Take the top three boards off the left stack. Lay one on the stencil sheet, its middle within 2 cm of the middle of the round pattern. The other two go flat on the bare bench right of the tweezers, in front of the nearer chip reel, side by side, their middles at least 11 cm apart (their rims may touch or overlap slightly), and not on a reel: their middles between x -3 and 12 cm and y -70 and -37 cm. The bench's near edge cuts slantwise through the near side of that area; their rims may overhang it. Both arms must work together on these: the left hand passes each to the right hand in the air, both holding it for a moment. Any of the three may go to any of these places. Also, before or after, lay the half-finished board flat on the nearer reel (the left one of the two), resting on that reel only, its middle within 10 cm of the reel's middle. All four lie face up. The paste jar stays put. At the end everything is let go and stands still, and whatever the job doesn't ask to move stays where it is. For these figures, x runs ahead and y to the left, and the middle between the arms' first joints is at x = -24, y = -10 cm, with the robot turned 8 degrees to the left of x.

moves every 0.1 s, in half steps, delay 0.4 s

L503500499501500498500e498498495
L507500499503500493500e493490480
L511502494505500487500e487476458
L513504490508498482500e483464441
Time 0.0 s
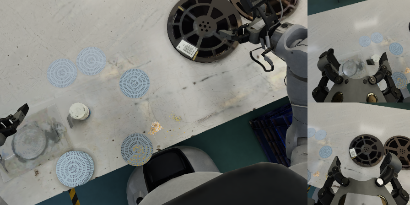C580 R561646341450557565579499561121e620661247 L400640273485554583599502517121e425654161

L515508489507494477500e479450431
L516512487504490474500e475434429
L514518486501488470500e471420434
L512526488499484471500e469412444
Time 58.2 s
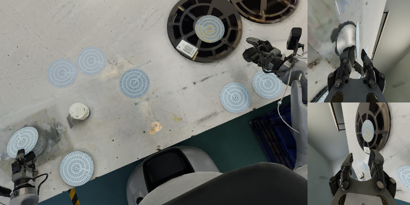C580 R585676335449548572528588461048e622664214 L381699238460549578478413543020e404601149

L513508469
L520498463
L523490455
L525474450
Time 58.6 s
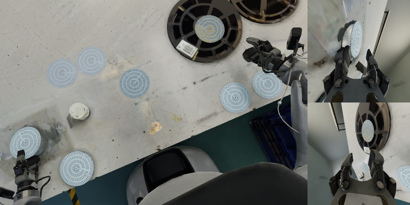C580 R585676335449548572528588461048e622664214 L382702236460549578478413543046e404602149

L527462446
L525444450
L524434453
L517436464
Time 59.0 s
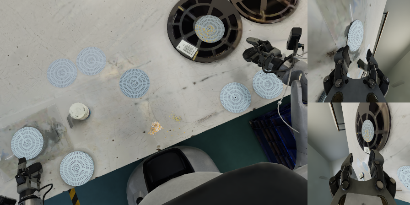C580 R585676335449548572528588461048e622664214 L385699228459548578478412542047e404596150

L513444469
L509460478e522452489
L501470487
L500484494
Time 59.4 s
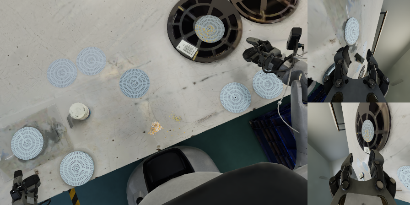C580 R585676335449548572528588461048e622664214 L390687220459548578478412542047e405581156

L499494497
hold
hold
hold
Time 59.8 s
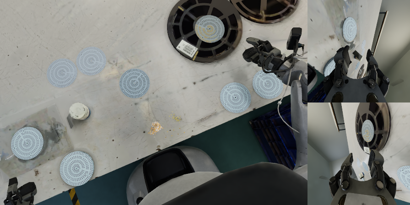C580 R585676335449548572528588461048e622664214 L392679216460549577478413544047e408572157

hold
hold
hold
hold
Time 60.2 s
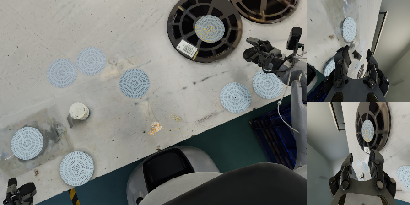C580 R585676335449548572528588461048e622664214 L392679216460549577478413544047e408571157

hold
hold
hold
hold
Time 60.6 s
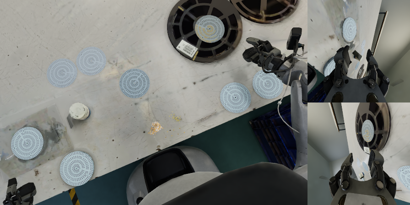C580 R585676335449548572528588461048e622664214 L392679216459549577478413544047e408571157

hold
hold
hold
hold
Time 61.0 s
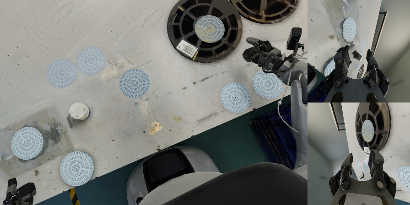C580 R585676335449548572528588461048e622664214 L392679216459549577478413544047e408571157

done
